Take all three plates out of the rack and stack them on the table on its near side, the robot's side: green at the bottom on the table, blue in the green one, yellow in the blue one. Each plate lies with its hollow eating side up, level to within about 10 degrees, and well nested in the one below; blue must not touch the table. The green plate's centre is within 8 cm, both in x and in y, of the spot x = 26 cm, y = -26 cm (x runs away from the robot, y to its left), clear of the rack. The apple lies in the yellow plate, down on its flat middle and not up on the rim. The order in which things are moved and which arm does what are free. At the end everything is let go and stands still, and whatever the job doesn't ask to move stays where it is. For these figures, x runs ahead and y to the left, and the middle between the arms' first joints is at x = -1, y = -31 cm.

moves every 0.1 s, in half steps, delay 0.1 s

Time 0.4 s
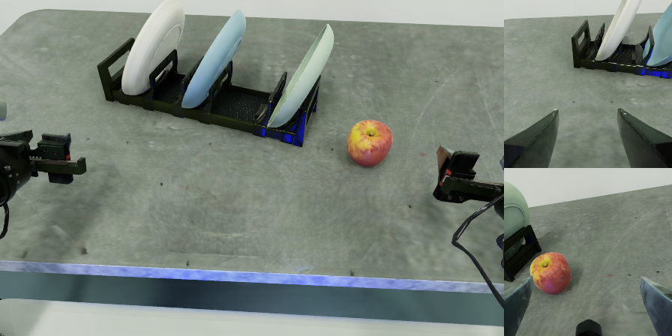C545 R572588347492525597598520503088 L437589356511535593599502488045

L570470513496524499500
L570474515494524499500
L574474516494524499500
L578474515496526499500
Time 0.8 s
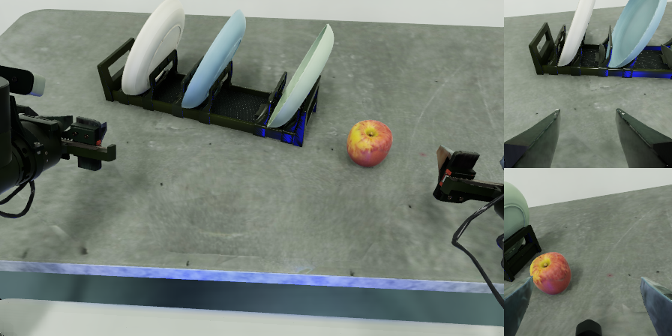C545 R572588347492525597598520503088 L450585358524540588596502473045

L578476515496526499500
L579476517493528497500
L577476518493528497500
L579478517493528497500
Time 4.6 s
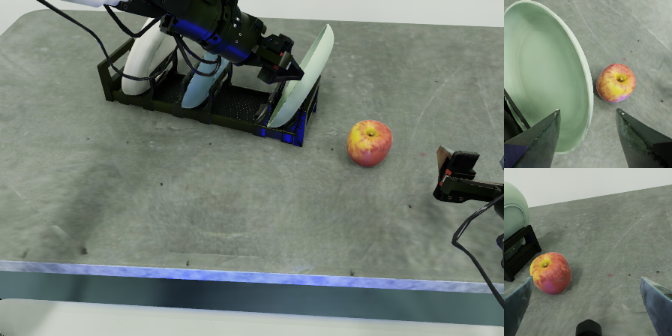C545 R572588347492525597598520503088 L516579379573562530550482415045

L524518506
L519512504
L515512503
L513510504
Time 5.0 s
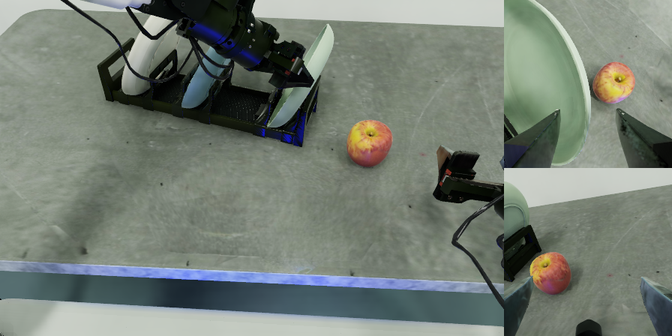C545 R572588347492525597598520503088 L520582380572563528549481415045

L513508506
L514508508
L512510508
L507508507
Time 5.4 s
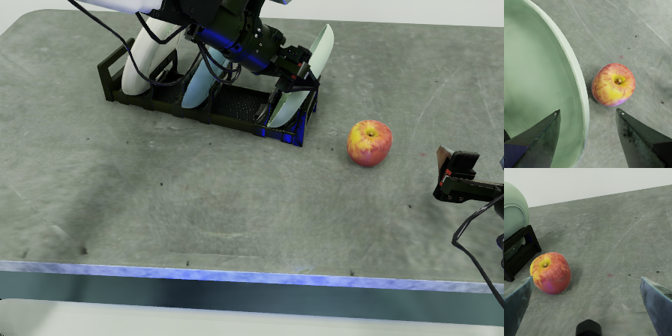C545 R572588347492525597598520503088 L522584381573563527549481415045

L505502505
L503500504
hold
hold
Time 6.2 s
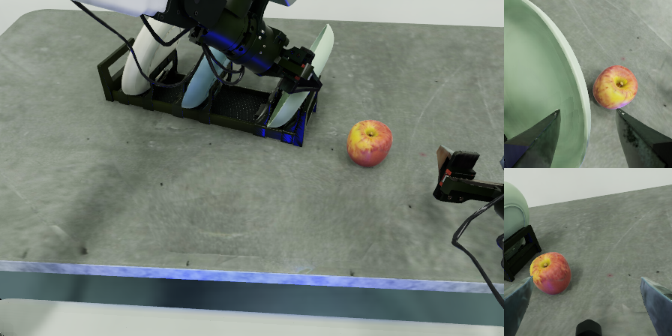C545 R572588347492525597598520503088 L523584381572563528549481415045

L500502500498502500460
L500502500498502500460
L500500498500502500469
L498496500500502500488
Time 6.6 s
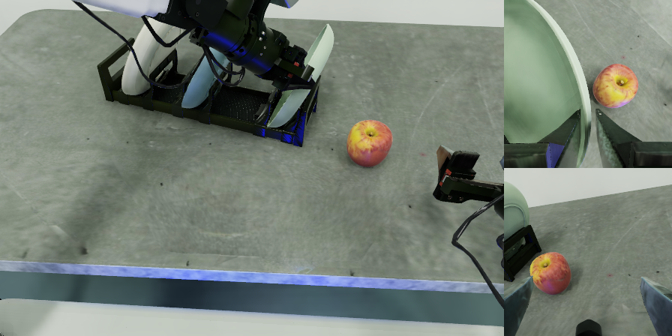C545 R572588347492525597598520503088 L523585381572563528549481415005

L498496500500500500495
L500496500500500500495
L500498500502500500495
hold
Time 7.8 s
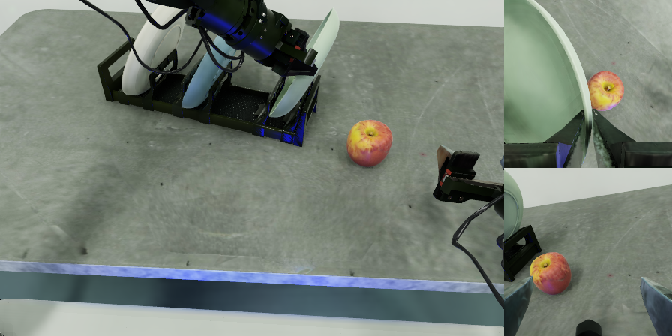C545 R572588347492525597598520503088 L522575375573562528548482414005

L481480432
L480480430
L480480428
L487486456
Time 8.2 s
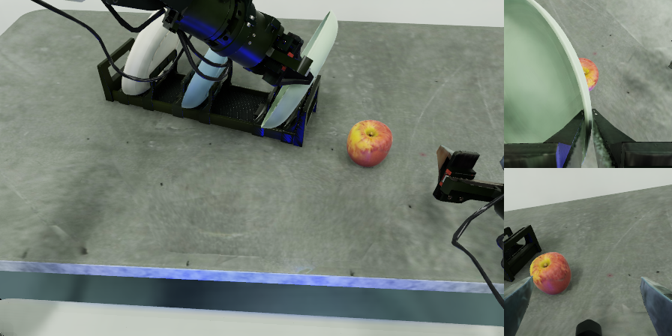C545 R572588347492525597598520503088 L518571361573563528548482414005

L487494454500496512495
L483500442502492522495
L481500434503494524495
L481506447504490530495
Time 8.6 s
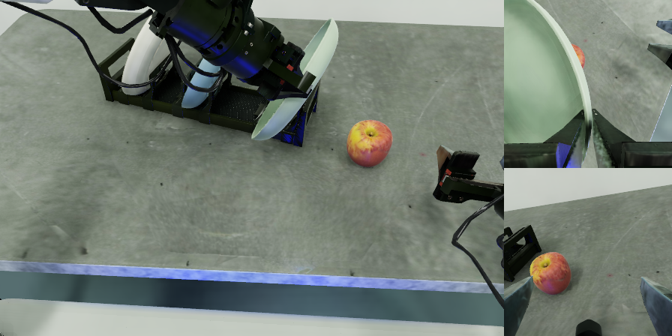C545 R572588347492525597598520503088 L516569350566569529550488414005

L481516455505488538495
L484518458508488541495
L483524465508486543495
L480526469508486543495
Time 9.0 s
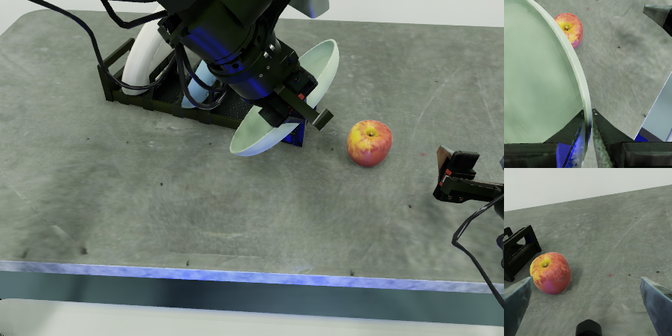C545 R572588347492525597598520503088 L514572341547581535554505416005

L478526470510486543495
L478526472511486545495
L476528472511486545495
L473534475511486545495
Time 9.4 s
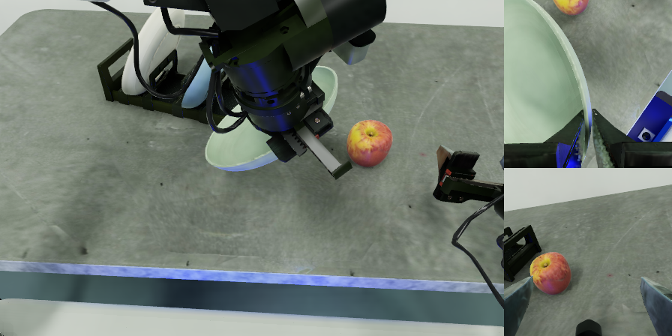C545 R572588347492525597598520503088 L512577334522588542554525419005

L469538477513486544495
L469548486513486544495
L466554490513486544495
L466562503512488540495
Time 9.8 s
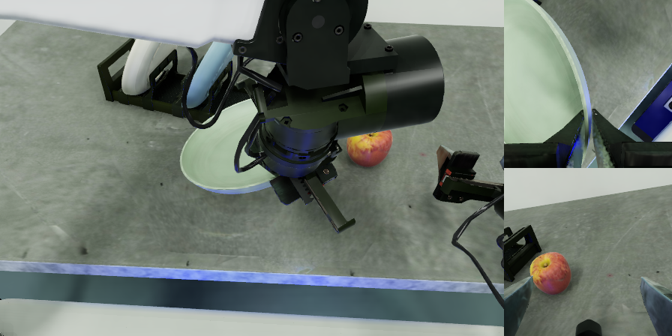C545 R572588347492525597598520503088 L508586330495588546549543424005

L467566508513490534495
L470562514512492530495
L474552515511494524495
L479542516510496518495
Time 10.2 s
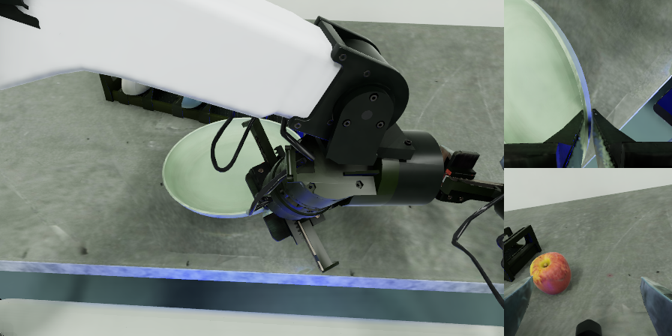C545 R572588347492525597598520503088 L504598330478584549543554427005

L481532516509496513495
L483526516508496511495
L485520515508496511495
L486516513508496511495
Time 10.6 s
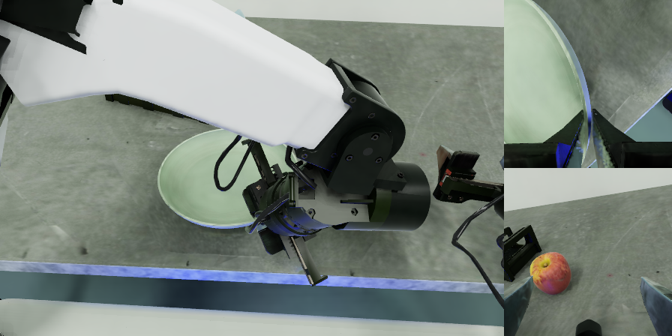C545 R572588347492525597598520503088 L503604332473582550541557429005

L486514513508498509495
L486512513506498509495
L486512513506498509495
L486514511506498511495
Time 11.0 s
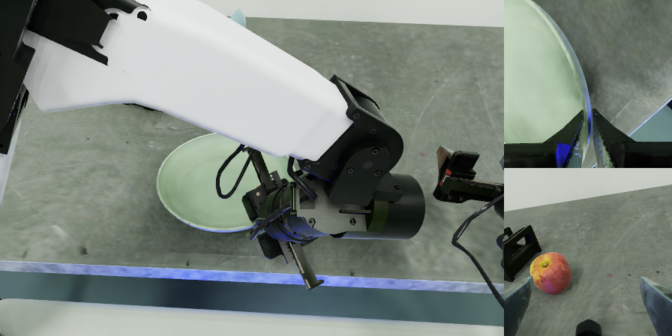C545 R572588347492525597598520503088 L502607332471581550541558429005

L488508511506498509495
L487502509505498507495
L489496508507498505495
L489496508507500505495
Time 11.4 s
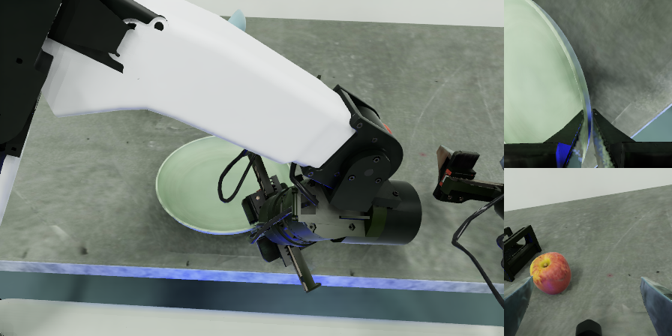C545 R572588347492525597598520503088 L502609333470581550540559430005

L489496508507500505495
L489496506505500505495
L491496504
L494498503
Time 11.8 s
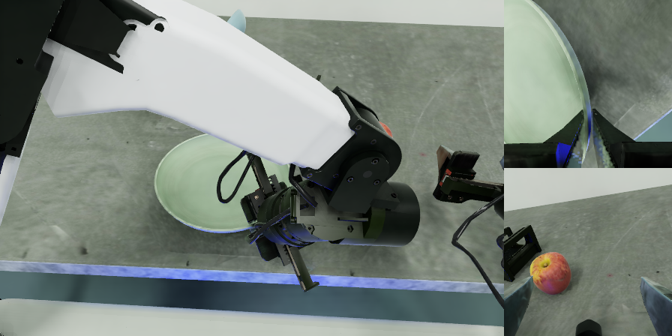C545 R572588347492525597598520503088 L501608333469579552539561431005

L496498503
hold
hold
hold
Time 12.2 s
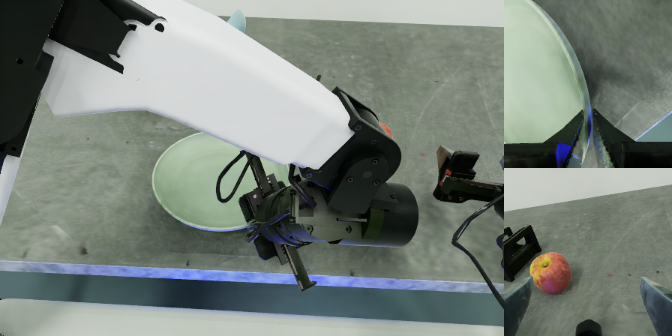C545 R572588347492525597598520503088 L500608334468579552539561431005

L500506500
L500512500
L500514500498500498495
L502518500
L504518497
L503518495
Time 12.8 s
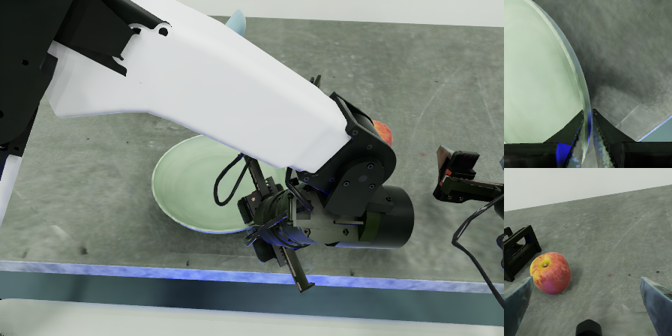C545 R572588347492525597598520503088 L500610334468579552539561431005

L501518496495500497495
L503520495
L503518495
L503514495
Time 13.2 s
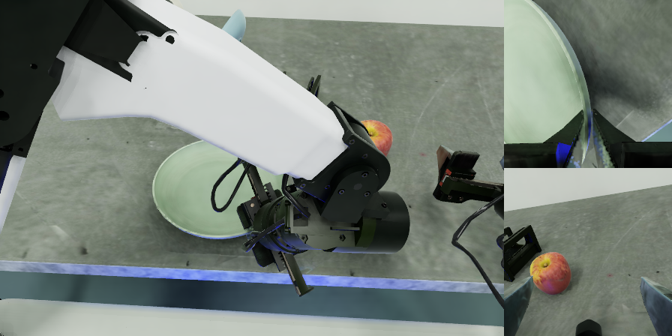C545 R572588347492525597598520503088 L500613334469580552540561431005

L501516496
L501518496
L501518496
L501516496
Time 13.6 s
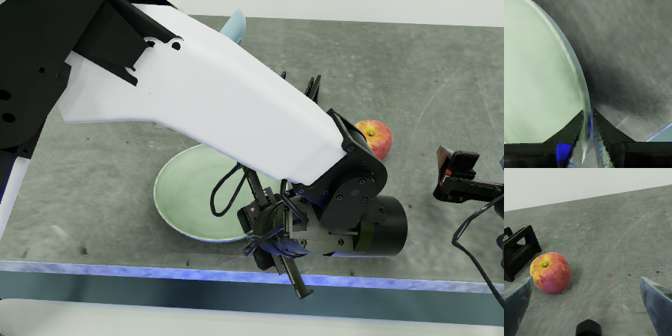C545 R572588347492525597598520503088 L500615334469580552541561431005

L501516496
L501516496
L501518496
L503514495
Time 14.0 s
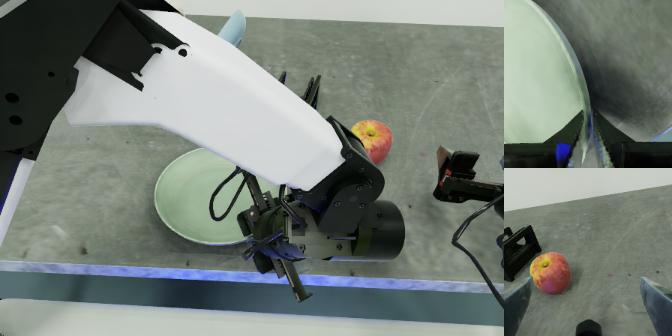C545 R572588347492525597598520503088 L500616334469580552541561432005

L503510495
L503508493
L503508493
L503508493
L503508493
L501506494
L501506496
L500500500500500500495
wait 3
L502494498500500500540
L501486496500500500540
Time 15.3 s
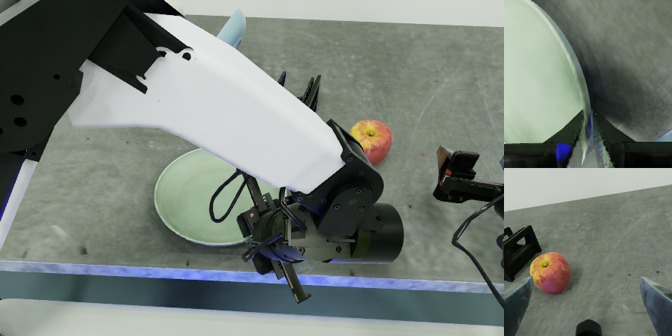C545 R572588347492525597598520503088 L500617334469580551541560431013

L504476497502500502531
L506476491500500498511
L509450484
L511418484502500498500
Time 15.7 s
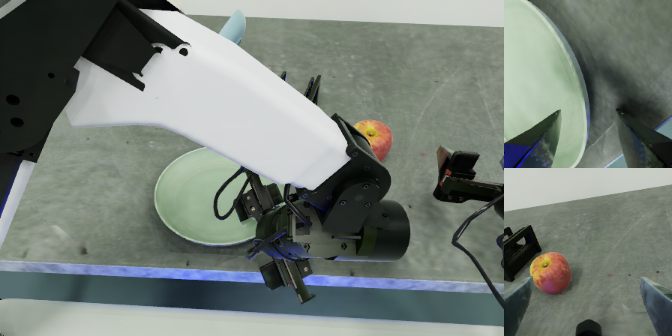C545 R572588347492525597598520503088 L501614332469580550539559430044

L498406519501496482500
L478414555496494470500
L472432577497494466500
L480448573498496468500
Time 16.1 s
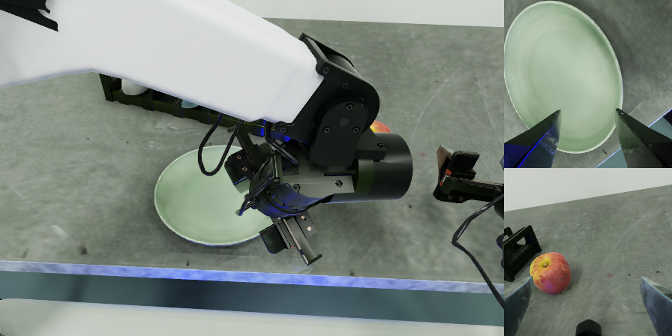C545 R572588347492525597598520503088 L499599339481586546553549431044

L485460560497498474500
L483458560497498474500
L482456563497498472500
L483458560499498474500
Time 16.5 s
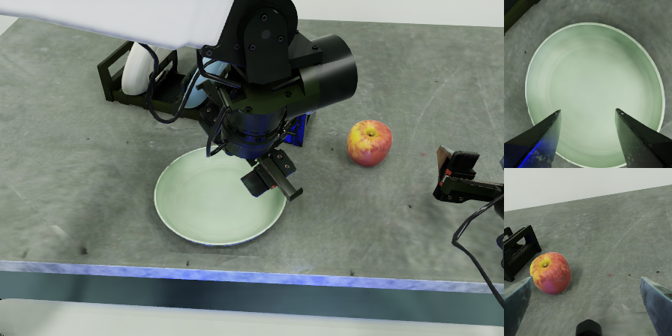C545 R572588347492525597598520503088 L496593350495591542562535430044

L483458560499498474500
L482458563497498472500
L481458561499496472500
L483456560499496472500
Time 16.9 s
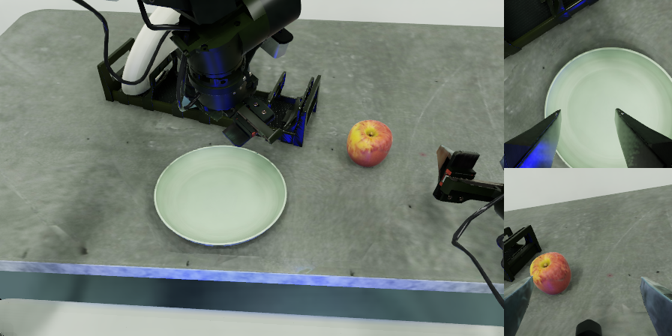C545 R572588347492525597598520503088 L492587361510592538570520431044

L484450562498496470500
L483452560499496472500
L483452560499498472500
L484452562498498470500
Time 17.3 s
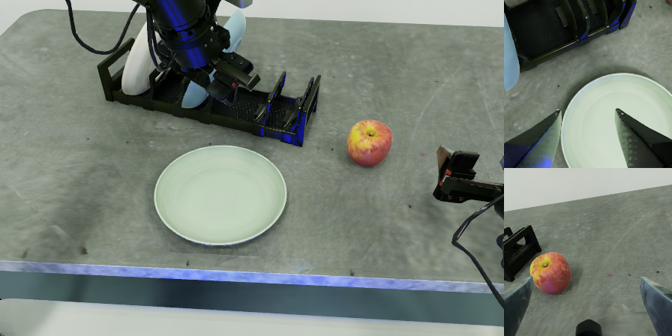C545 R572588347492525597598520503088 L489580371526590534574504433044

L485454560499496474500
L485456558497496474500
L482458556497496474500
L480460555497496474500
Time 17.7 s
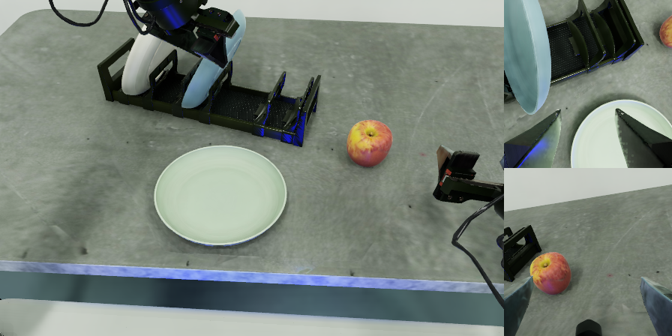C545 R572588347492525597598520503088 L485573383541585533576488436044

L490474532499500484500
L493478526498500488500
L493476526498498488500
L487478529500496488500
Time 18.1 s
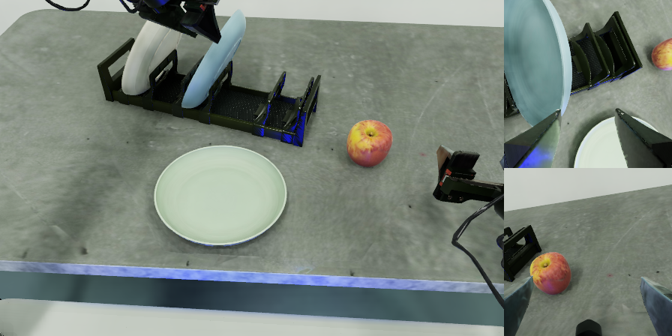C545 R572588347492525597598520503088 L484569389550581531575478438044

L490480522500498490500
L494482520500498492500
L493484516
L492486514501498496500
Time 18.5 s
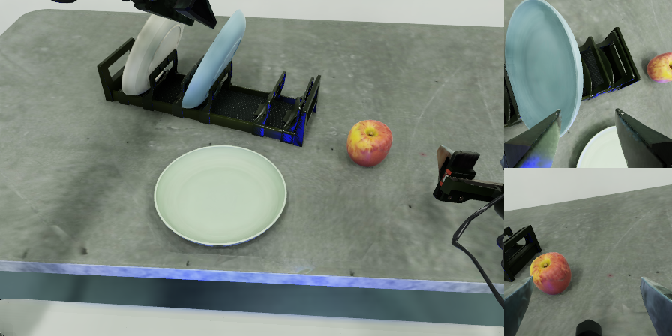C545 R572588347492525597598520503088 L483567393554578531574472439044

L493486516501498496500
L493486516501498494500
L494488511
L495490507
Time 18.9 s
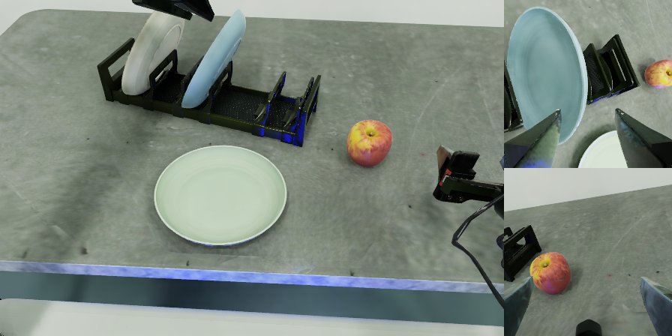C545 R572588347492525597598520503088 L482566395557576530573469439044

L497492505
L496494503
L496494503
L496494503
L496494503
L496494503
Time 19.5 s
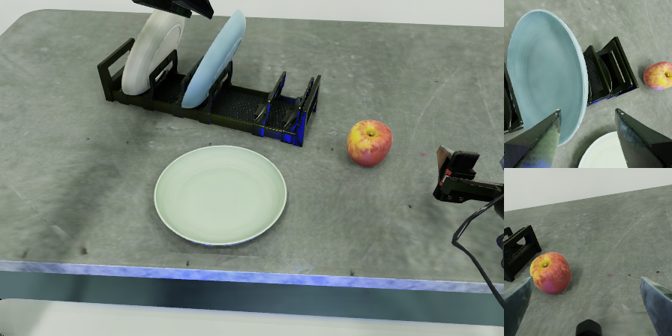C545 R572588347492525597598520503088 L482565395558576530573469439044

L498496502
hold
hold
hold
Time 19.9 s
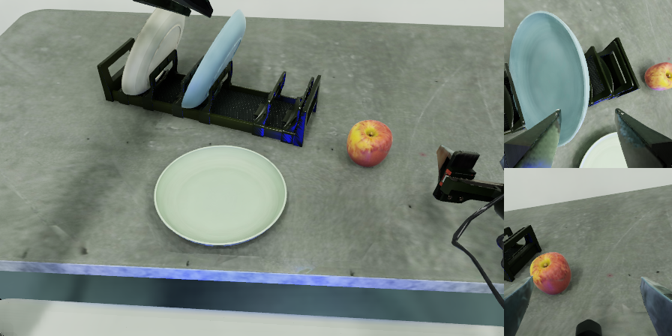C545 R572588347492525597598520503088 L482565395557576531574470440044

hold
L514518511492504502500
L528534519484506503500
L530544517482508503500
L526538507486508503500
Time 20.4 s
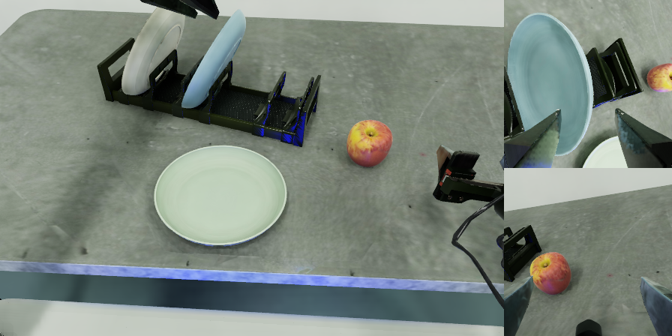C545 R572588347492525597598520503088 L485570399556579525573467440044

L524528506494506499500
L523524504496504499500
L519520504
L515516505
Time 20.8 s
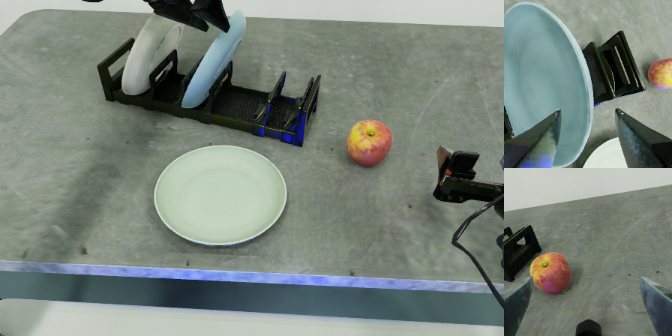C545 R572588347492525597598520503088 L488574400556580521572466439044

L513514506
L513516504
L513518504
L513520502
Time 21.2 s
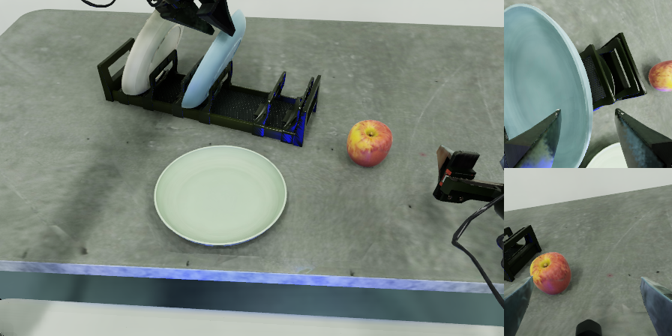C545 R572588347492525597598520503088 L490576401556580522572466439044

L509518502
L506512501
L502508500
L502508500
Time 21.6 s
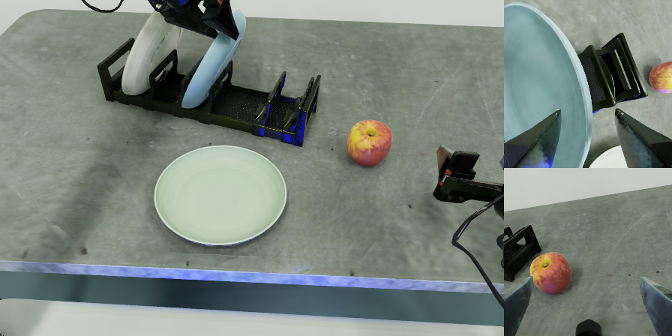C545 R572588347492525597598520503088 L491577401557580522571466439044

L502508500
L502508500
L502506500
L502504500
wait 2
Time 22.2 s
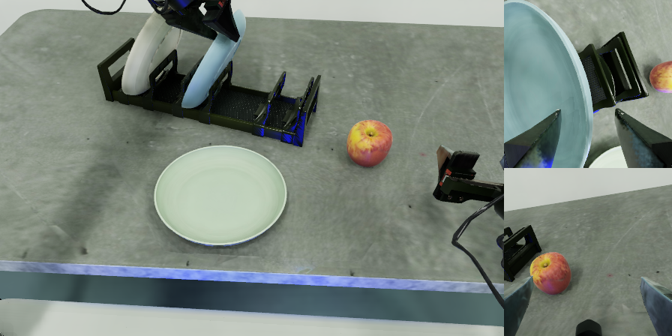C545 R572588347492525597598520503088 L491578401556580521572465439044

hold
L500500500498500500460
L500500500498500500460
L500500498500500500469
L500498498500500500489
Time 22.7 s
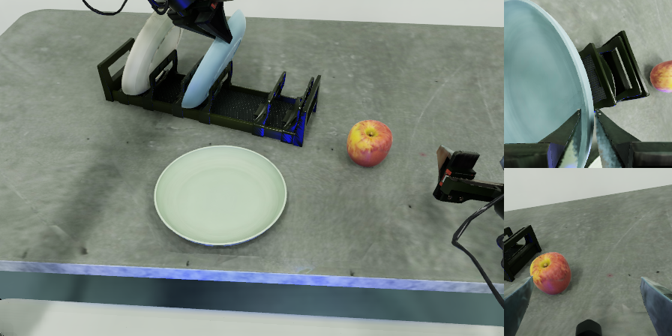C545 R572588347492525597598520503088 L492578401557580519571464439005

L494498503502498502495
L494496503502498502495
L494496503502498502495
L494496503
L496498503
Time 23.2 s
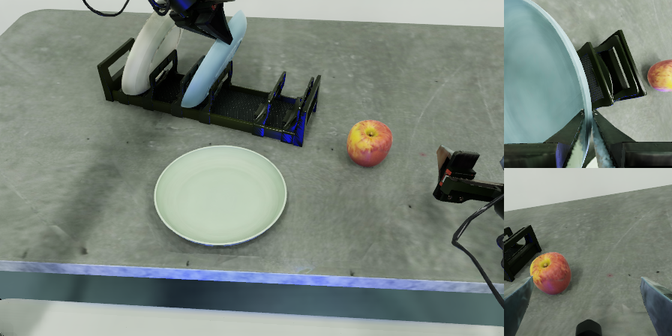C545 R572588347492525597598520503088 L492578400557580520571464440005

L496498503
L499498504
L499500504
hold
L503468493
L509434484
